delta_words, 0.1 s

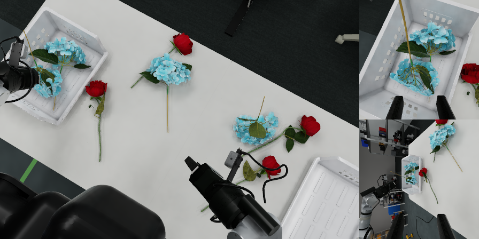R 37 896 52, -54 49 68, 47 85 -24, 46. L -510 1022 362, 4 88 47, 99 5 -16, 46. Camera 1244, 0 98 20, 100 0 0

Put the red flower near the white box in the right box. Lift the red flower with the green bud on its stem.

R right 0 tipaway 0 close 1 L right 32 down 73 near 47 tipnear 6 ccw 5 open 1
